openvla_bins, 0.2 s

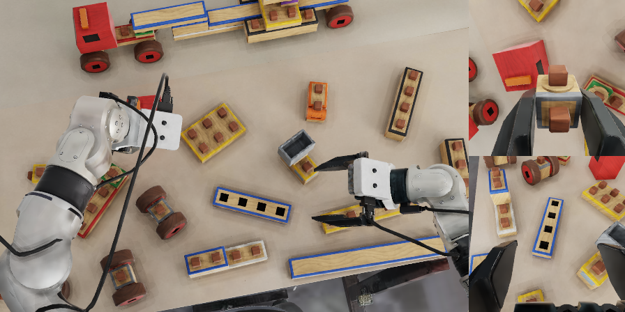R 129 56 847, -86 11 49, 2 -97 25, 69. L -150 -33 864, 13 7 99, -14 99 -5, 31. Camera 929, 0 -32 -95

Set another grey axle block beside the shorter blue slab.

128 128 128 128 128 128 222 147 135 131 119 125 115 0
